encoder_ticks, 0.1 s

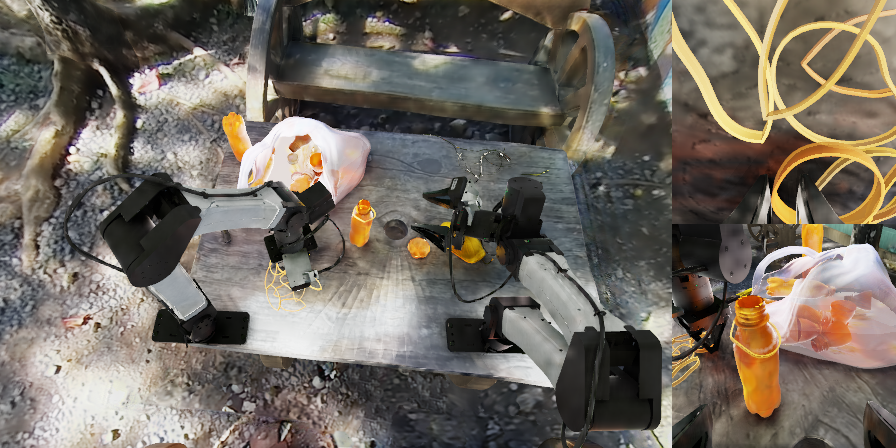R joints 3 51 16 5 -63 -26, 210 -148 163, 34 91 -22, 94 -35 -2, 76. L joints -49 93 48 -46 0 108, 162 126 13, -1 2 -100, -40 92 2, 16. Camera -189 11 878, 46 2 -89, 3 -100 -1
2083,2629,2235,2103,1327,1754,76,1495,3107,2598,1519,2045,3275,16

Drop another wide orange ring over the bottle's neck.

2083,2629,2235,2103,1327,1754,75,1494,3109,2594,1526,2046,3280,11
